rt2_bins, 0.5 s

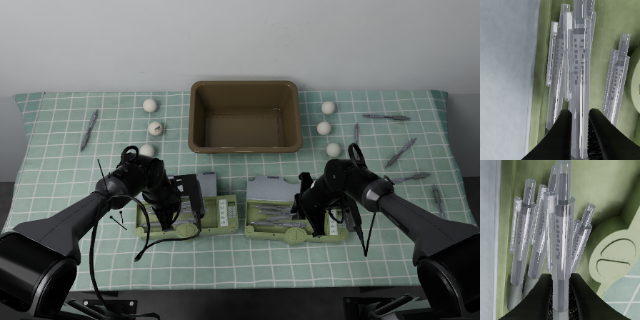R 230 -139 82, -5 29 -96, -99 -13 1, 9. L 253 157 79, 3 -13 -99, -98 -19 -1, 9. Camera 4 12 871, 42 -2 -91, -2 -100 1

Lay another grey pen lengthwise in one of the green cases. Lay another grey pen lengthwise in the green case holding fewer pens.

0 128 134 118 127 128 103 255 125 126 120 128 129 111 252
